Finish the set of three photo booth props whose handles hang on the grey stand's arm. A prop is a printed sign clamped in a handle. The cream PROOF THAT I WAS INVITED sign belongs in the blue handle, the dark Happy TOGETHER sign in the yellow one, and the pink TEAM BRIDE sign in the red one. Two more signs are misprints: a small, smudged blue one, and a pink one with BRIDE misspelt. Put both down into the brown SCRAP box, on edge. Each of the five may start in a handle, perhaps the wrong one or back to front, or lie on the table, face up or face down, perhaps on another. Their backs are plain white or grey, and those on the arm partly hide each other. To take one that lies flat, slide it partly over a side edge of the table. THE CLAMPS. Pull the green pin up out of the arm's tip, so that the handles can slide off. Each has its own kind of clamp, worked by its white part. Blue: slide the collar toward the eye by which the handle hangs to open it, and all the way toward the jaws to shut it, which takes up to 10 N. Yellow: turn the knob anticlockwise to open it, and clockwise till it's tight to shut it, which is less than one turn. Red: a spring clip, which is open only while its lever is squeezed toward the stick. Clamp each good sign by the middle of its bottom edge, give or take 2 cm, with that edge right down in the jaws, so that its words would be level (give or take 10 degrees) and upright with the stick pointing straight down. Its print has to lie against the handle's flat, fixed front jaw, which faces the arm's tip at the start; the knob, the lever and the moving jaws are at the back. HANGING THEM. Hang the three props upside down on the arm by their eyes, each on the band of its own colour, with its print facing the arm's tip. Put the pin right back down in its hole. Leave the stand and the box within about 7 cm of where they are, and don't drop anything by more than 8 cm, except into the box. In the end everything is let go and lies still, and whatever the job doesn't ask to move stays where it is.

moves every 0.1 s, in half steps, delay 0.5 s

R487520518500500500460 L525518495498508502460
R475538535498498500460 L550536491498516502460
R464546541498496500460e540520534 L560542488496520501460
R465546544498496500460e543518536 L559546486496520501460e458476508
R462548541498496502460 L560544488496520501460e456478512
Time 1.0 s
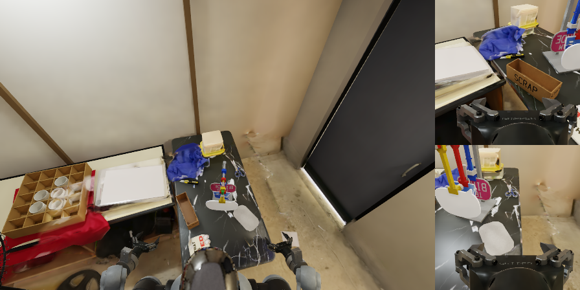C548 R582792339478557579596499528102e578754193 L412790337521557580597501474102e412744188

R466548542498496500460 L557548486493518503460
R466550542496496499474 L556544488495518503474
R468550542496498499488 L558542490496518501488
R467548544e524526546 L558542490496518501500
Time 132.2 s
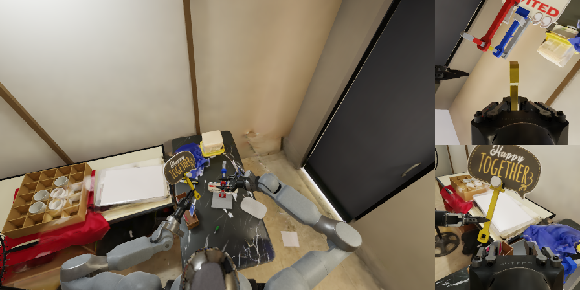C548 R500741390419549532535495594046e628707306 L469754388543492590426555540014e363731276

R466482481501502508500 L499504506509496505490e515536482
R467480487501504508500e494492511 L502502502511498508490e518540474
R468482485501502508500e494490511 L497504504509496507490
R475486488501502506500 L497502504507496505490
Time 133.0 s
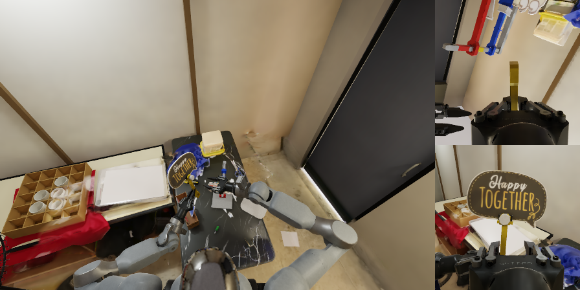C548 R484730385416535541543497590046e626709309 L469756390538481590417537543014e369746272

R489494494 L500496502506500503490
R487496490500500502500 L500500502504500503490e515524478
R489494494502500502500 L500498500504498503490e520530471
R491496495 L500500500
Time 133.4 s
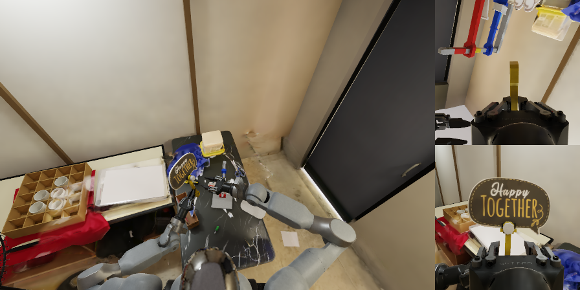C548 R481727384415532542544498590046e625708311 L469757390537478590416533542014e371750270

R497500495
hold
hold
hold
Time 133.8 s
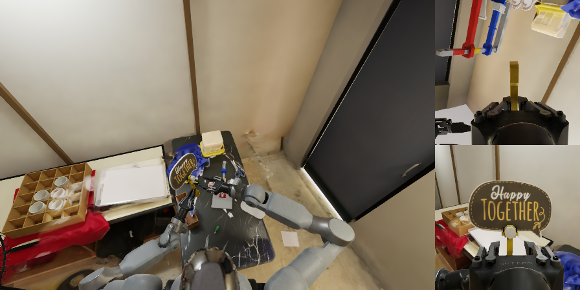C548 R479726384415530544545498589046e624709311 L469757391537477590415531543014e374754266

hold
hold
hold
R482508510
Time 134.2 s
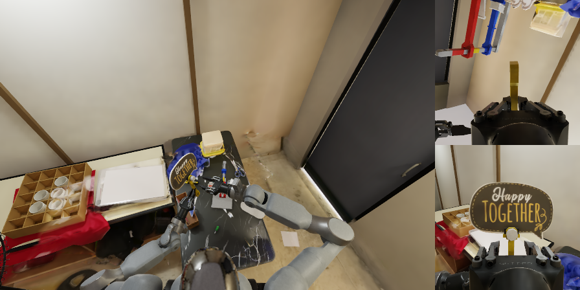C548 R478725383415529543545498589046e624709312 L469757391536476590415530542014e375756265

R469512518
R467512520
R473510518498500500500
R480508513
R484506510
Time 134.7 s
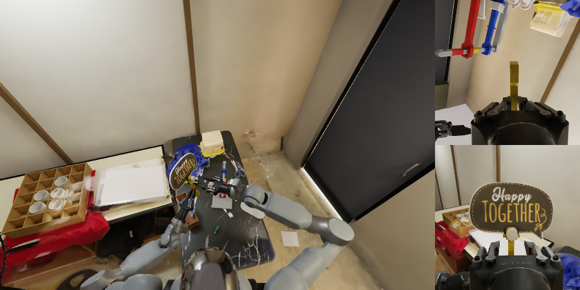C548 R478726383415529544545498589046e623709312 L469757391536476590415530542014e375756265

R487506508
R489506508
R489506507
R489504508
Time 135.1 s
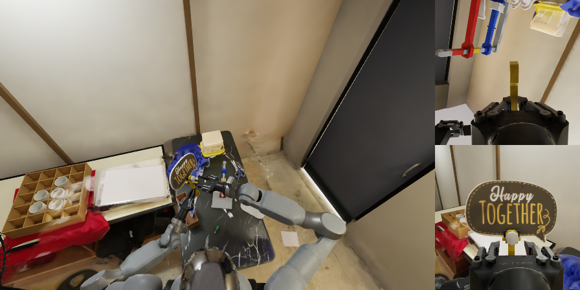C548 R472727386415529543545499589046e619710318 L469757391536476590415530542014e375756265

R489504507
R491504507
R495504503500500500460
R498502502500500500460
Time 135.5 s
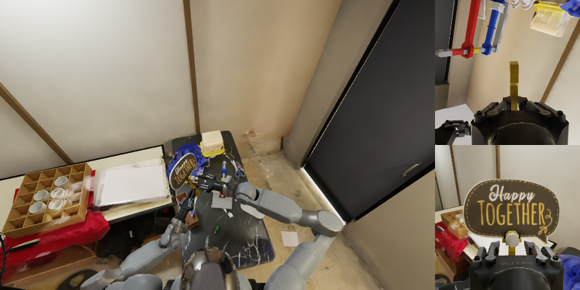C548 R469728388415530543545499589046e617710320 L469757391536476590415530542014e375756265

R500502502500500500466
R498502500500500500474
R498500500500500500474
R498500500500500500474
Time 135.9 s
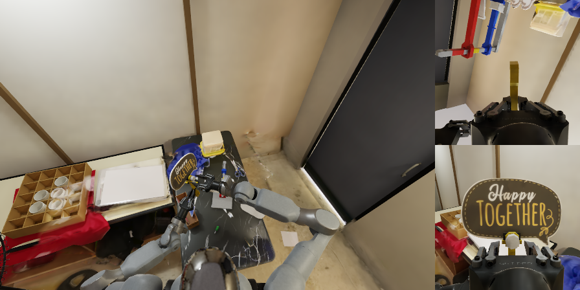C548 R467729389415530543545499589041e615711322 L469757391536476590415530542014e375756265

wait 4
R500500500537488481490 L500500498
R500500500572474464490 L498500500
R500500500583470457490
R502500500583472457490e500472502 Le516522474
R502500500583472457490e500478500 Le521528467
R500500498581472459490 L498500500
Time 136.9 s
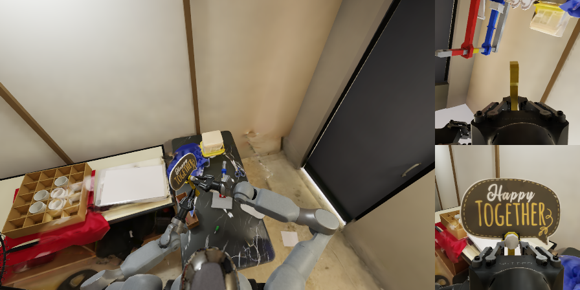C548 R467729389415529543543493590027e615710322 L469757391536476590414530542014e375757264

R500500500581472459490 L498498502
R502502500583472457490 L498500502
R502502500583472457490e498476500 L498502500e523526467
R502502500583470457490e498482500 L498500500e528532462
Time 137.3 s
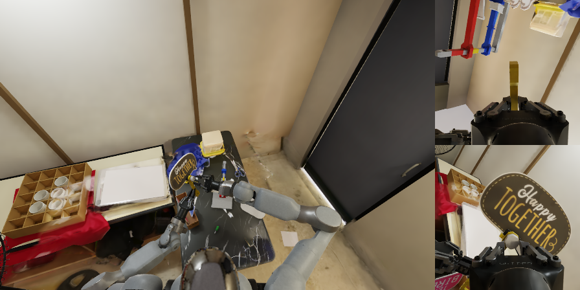C548 R467729389415529543513432572027e615703322 L469757391536476590414530542014e376758262

R500502498581472459490 L496502499
R502500500581472459490 L496498501
R502500500546484476490
R502502500511496493490e500502500 Le515514482
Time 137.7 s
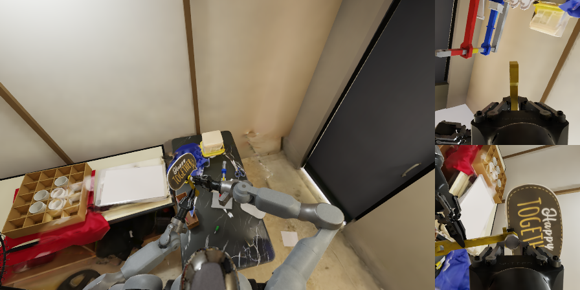C548 R467729389415529543476404517027e614696323 L469757391536476590414530542014e377759261

Re502510500 Le515514482
hold
R502502500498500500518
R502502500498500500518
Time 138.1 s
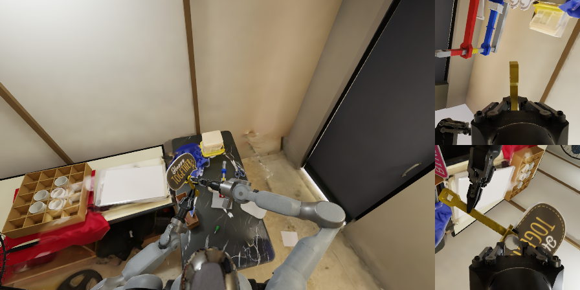C548 R467729389414529543453422458027e614691323 L469757391536476590415530542014e380762257

R502500500500502500516
R502498502500502500505 L498506502
L500506502
L498504502
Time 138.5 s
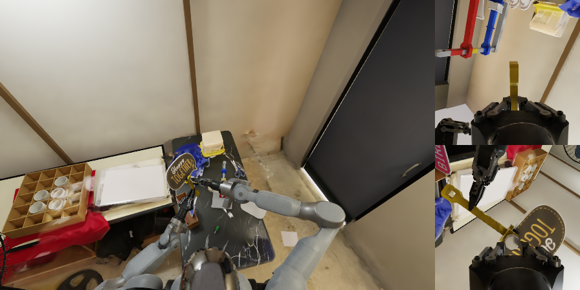C548 R467729389414529542452424456027e614692323 L468757391536476590415530542014e381763256

L498504500
hold
hold
hold
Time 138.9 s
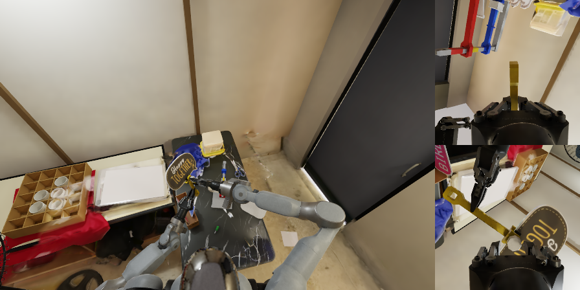C548 R467729389415530543452424456043e614692323 L469757391536476590415530543014e381764255

hold
R526492488
R550484473502498502500
R562482464
R538492475 Le519516482
R529506466509492505500 Le521520479
R532518448516484512500
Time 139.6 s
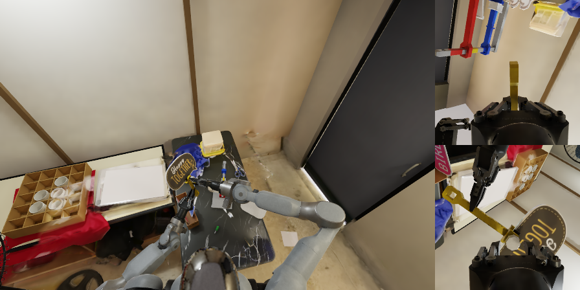C548 R468729389415530543452424456043e615692321 L468757391536476590415530542014e382764255

R535530452508486511500e538546449
R533528452509486509500e531544452 L506506471498512498490
R536522449514484512500 L512510441496522497490e482476453
R535526452512486512500 L513512437496522497490e485476447
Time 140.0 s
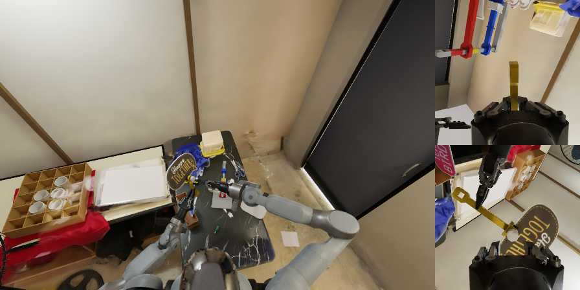C548 R478725384413527542454424453043e623693312 L468757391536476590415530542014e383765254

R535528454512486512500 L513508437497522495490
R537526451514484514500 L514508433496524497490
R538528459512486512500 L513508437496524497490e486470460
R538530459512486512500 L513508435496524497490e494478455
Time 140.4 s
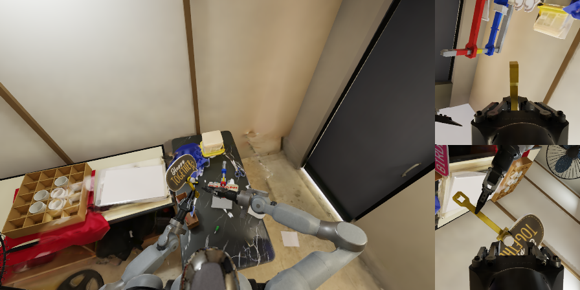C548 R484729374407515534467427440043e630700302 L469758387541477588417531547014e381763251

R539526453514484514500 L512510433496524497490
R536530459510486512500 L513510435496522497490
R536528459513488510500e505524480 L513510435496522497490e496480469
R539526453514486512500e505526482 L514510429497526495490e501484464
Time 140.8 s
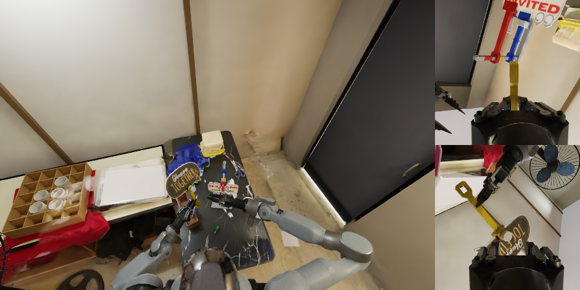C548 R491732364403502524481432429043e634704294 L472761374555478580427535559014e375755244

R536524459512486512500 L509510439497522495490
R536526461514486512500 L509514439496522497490
R537526455516484512500 L512514431496524497490
R535530456513486510500 L511514437496522497490e504492474
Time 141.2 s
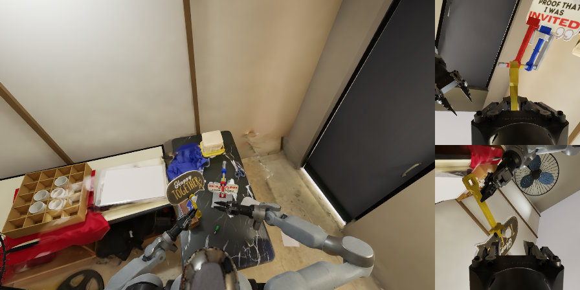C548 R498736354401491512496439421044e636707290 L475763360568479571439538570014e372749239

R517518478505492505500 L511514437494522497490e508498471
R505510495 L509512437494522497490
L508512441496522497490
L505508464498514498490
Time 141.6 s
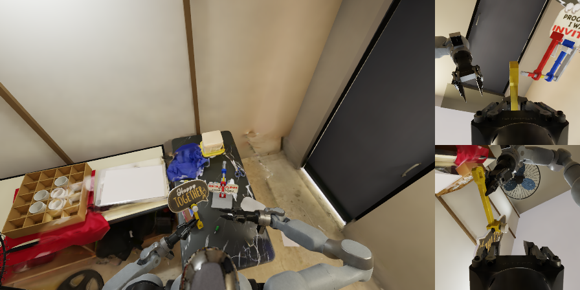C548 R506740344402480499511449415044e636711288 L478765347578478558453541578014e370744235

R499502496 L504508470496510499490e508504485
R499502496 L505504466496512497490e508504483
L505502468498510498490
L503504476498508498490
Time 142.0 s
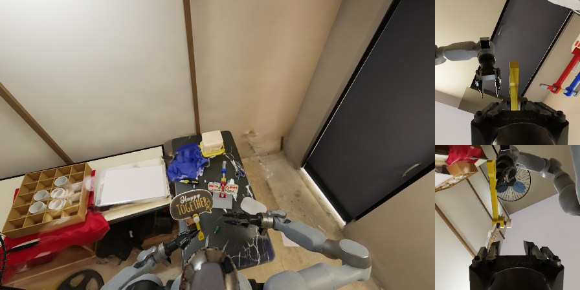C548 R510743341403477493517453413044e636712288 L481767334586478545467544584014e370742233

L503504476498508498490
L503504482498506500490
L500502486498506500490
L502502484498506498490
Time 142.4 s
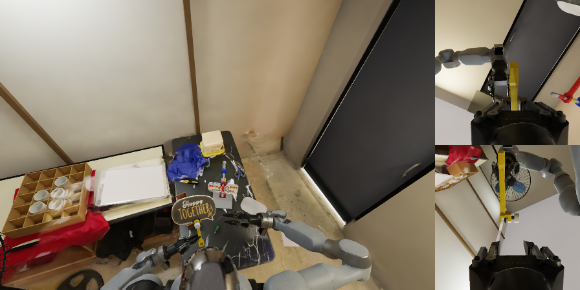C548 R510743341403477493517453413044e636712288 L482769327590478538475546585014e370741232

L502502484e508506489
L502502486498504498490
L502500488
L501498494
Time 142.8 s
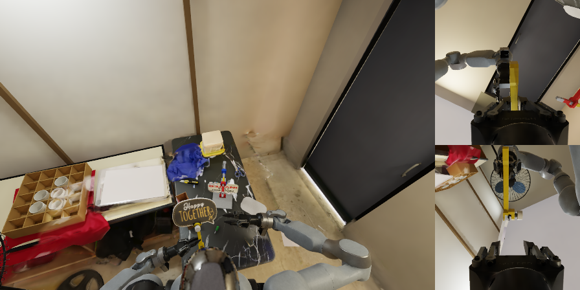C548 R509743340403477493517453413044e636713288 L482770323591478534479547586014e369741232

L501498494
L501498496
L501498496
L501498496
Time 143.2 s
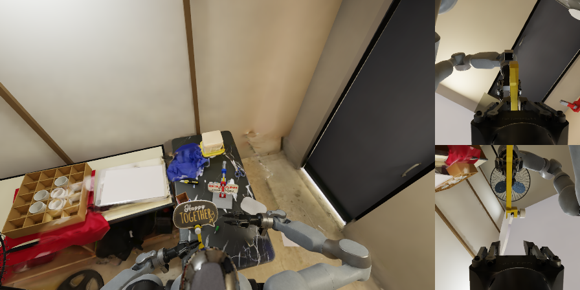C548 R509743340403477493517453413044e636713288 L483770321592478532482547586014e370741232

L501498496
hold
hold
hold
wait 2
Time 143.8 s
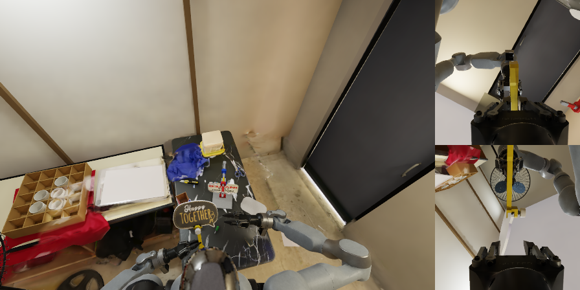C548 R509743340403477493517453413044e636713288 L483770321592477531482548586014e370741232

R476496501499502504500
R457492502499504506500
R454490499499502506500
R465490501499502506500
R473490502
R478492501
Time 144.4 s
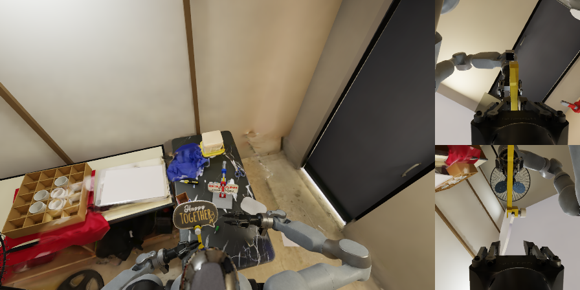C548 R509743340403477494517453413044e635713289 L483770320592477531483548586014e370741231

R482492501
R486492502
R490492503
R490492503
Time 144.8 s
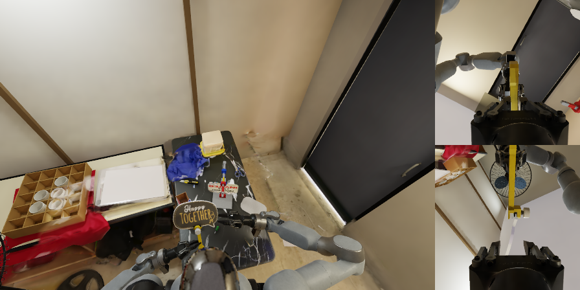C548 R501742340404474495517453414044e634715293 L483770320592477531483548586014e370741231

R488492502
R488492502
R494494501502502500460
R498496502502502500460
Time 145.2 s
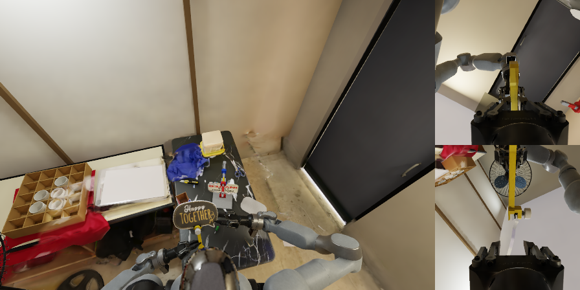C548 R497741340404473495517452414044e633716295 L483770320592477531483548586014e370741231

R501496504502500500468
R501496504500500500488
R501498504e501506494
R501498504
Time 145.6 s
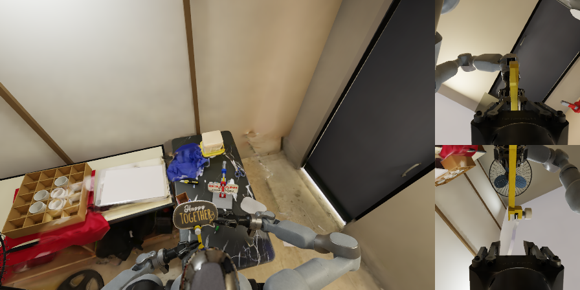C548 R495740340404473495517452414038e632716296 L483770320592477531483548586014e370741231

R501500504
hold
hold
hold
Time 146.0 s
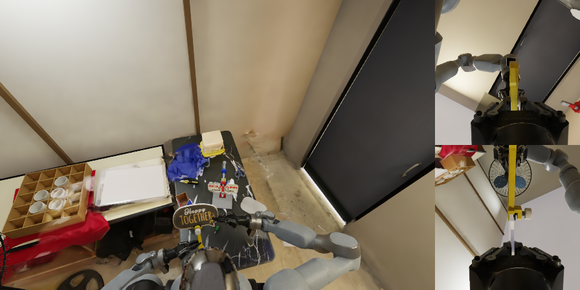C548 R495740340404473495518453414005e632716297 L483770320592477531483548586014e370741231

hold
R498480512
R495460521
R510458526502502502496
R527470522500502502496
R550494519494506501496 L497520504498500514490
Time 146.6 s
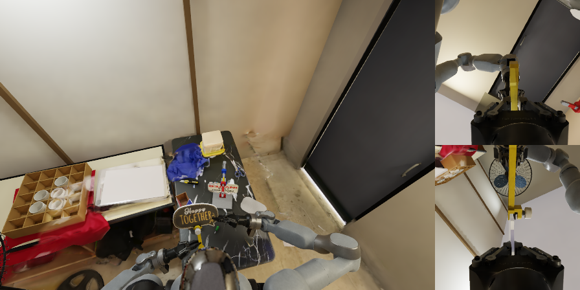C548 R495740340404473495517453414005e632716296 L483770320592477531483548586014e370741231

R564506517493508503496 L493538509498498528490
R549512509493504503496 L493528509499498524490
R543520508492506503496 L495530507496498526490
R549526507489508505496 L494544511495496534490
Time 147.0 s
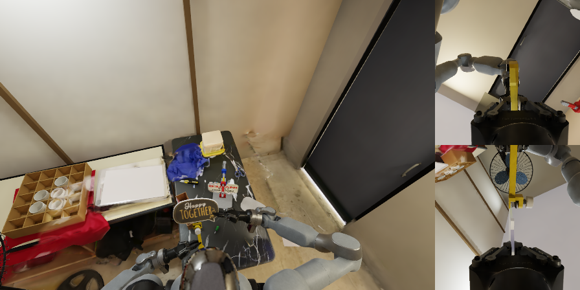C548 R496734344404473496517452414005e633715295 L483770320592477531483548586014e370740231

R548542507487512506496e509514467 L492546513497496536490
R536548503485514506496e506518473 L493546509497496536490
R525554497483514506496 L492548511497496538490
R517558494485514508496 L494546511497496536490
